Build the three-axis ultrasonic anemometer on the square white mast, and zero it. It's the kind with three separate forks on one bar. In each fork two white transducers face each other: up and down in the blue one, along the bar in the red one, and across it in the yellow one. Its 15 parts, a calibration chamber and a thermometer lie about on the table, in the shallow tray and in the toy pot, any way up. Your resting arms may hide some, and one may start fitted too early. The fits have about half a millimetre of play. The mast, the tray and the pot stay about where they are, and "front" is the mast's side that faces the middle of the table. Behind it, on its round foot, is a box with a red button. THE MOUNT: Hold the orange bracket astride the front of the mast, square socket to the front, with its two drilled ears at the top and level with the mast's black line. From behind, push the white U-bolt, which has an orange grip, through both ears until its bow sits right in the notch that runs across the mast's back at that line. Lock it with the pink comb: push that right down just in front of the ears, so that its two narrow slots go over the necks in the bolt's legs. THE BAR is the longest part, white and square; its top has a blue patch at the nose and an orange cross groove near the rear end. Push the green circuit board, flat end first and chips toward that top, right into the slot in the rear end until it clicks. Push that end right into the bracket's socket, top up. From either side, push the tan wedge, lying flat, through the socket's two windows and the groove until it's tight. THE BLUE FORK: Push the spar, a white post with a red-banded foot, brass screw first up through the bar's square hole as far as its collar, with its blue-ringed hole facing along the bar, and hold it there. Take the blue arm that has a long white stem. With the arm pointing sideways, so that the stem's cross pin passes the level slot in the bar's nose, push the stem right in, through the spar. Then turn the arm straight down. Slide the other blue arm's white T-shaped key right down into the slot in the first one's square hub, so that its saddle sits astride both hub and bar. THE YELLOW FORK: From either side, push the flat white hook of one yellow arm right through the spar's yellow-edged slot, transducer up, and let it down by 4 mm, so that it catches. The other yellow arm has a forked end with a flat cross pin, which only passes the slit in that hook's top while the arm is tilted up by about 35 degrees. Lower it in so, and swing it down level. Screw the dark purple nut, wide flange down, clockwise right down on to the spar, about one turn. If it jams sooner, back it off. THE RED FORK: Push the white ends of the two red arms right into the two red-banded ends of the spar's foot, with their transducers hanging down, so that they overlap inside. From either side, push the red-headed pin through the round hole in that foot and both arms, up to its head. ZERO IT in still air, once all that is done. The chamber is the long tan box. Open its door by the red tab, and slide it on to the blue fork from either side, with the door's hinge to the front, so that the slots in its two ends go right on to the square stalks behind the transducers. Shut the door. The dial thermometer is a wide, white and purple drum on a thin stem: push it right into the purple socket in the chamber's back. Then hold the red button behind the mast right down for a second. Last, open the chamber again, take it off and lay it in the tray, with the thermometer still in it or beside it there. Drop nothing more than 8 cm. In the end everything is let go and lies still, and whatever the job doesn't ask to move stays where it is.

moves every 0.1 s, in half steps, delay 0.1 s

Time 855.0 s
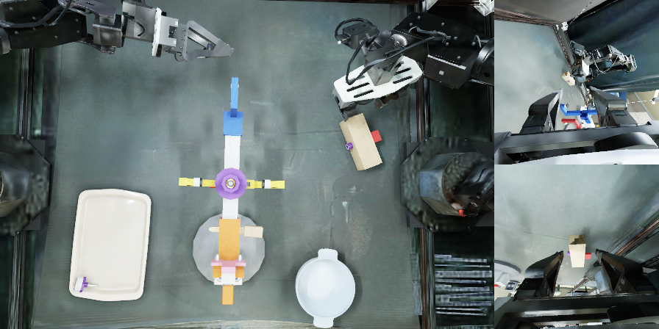C585 R568657289508597475595500532066 L501626308596528497525409466056

R492498496502494498500 L503492516
R494498496502494500500 L501492516
R494498496502494498500 L501492516
R494498496502494498500 L501492516
R494498496502494498500 L501494516
R492496496502494500500 L503492514
R492498496502494500500 L503494512
R494498496502494498500 L500498508
R494498496502494498500 L502498506
